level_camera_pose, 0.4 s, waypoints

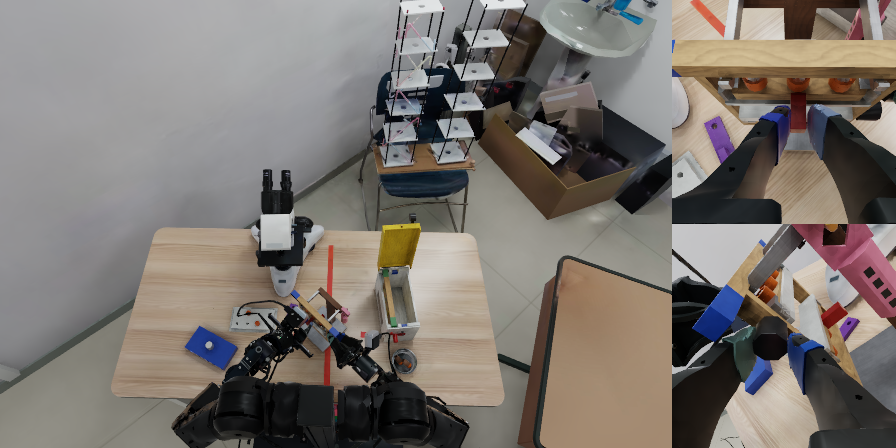R -2 1155 339, -71 2 70, 51 70 50, 20. L -72 1145 373, 56 58 59, 73 0 -69, 12. Camera 1325, 1 85 52, 100 -1 0
R500789335429502570551570550020 L482786343556558559573500431012

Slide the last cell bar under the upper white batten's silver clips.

R499789335429501570550570550007 L482786343556557559572500431024
